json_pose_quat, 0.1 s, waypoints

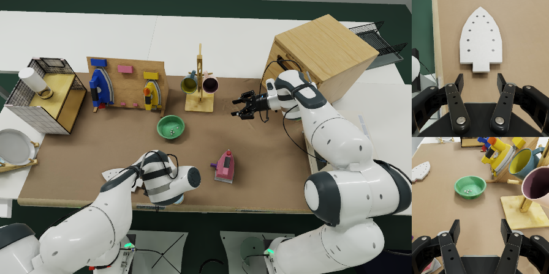R 584 -138 206, 10 86 -50, 99 -12 0, 64. L 265 240 63, 15 66 -74, 98 -22 0, 58. Camera -28 -24 1046, 48 1 -88, 3 -100 1
{"right": {"position": [0.584, -0.138, 0.206], "rotation": [0.333, -0.648, -0.576, -0.371], "gripper": 0.064}, "left": {"position": [0.265, 0.240, 0.063], "rotation": [0.226, -0.727, -0.583, -0.284], "gripper": 0.058}}

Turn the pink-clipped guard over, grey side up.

{"right": {"position": [0.583, -0.138, 0.205], "rotation": [0.334, -0.647, -0.575, -0.373]}, "left": {"position": [0.271, 0.246, 0.054], "rotation": [0.230, -0.725, -0.584, -0.284]}}
